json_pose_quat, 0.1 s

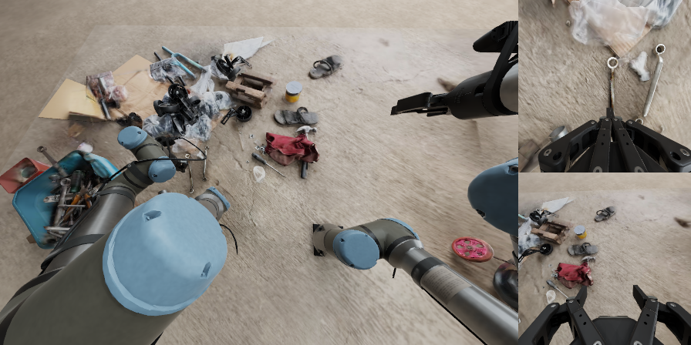R 370 -369 432, 49 0 -87, 0 -100 0, 87. L 280 429 67, 0 1 -100, 31 -95 0, 0. Camera 74 -1 760, 30 5 -95, 7 -100 -3
{"right": {"position": [0.370, -0.369, 0.432], "rotation": [0.001, -0.968, 0.000, -0.251], "gripper": 0.087}, "left": {"position": [0.280, 0.429, 0.067], "rotation": [0.002, -0.987, -0.158, -0.002], "gripper": 0.000}}

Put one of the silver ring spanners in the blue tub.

{"left": {"gripper": 0.040}}
